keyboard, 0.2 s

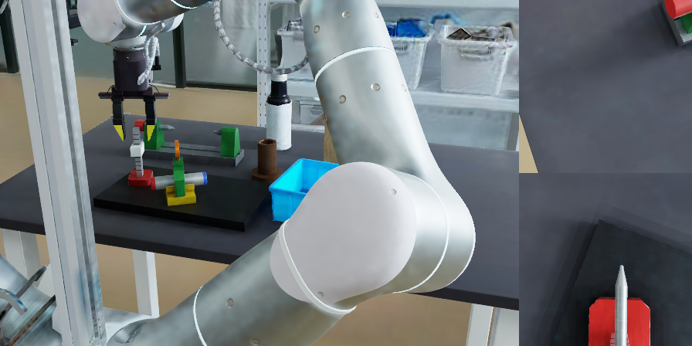R -261 431 1244, -1 100 1, 100 1 0, 46. L -450 340 1387, 5 100 7, 80 0 -61, 27. Camera 560, 0 39 92, 100 1 0

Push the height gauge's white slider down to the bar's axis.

R> f5 x1
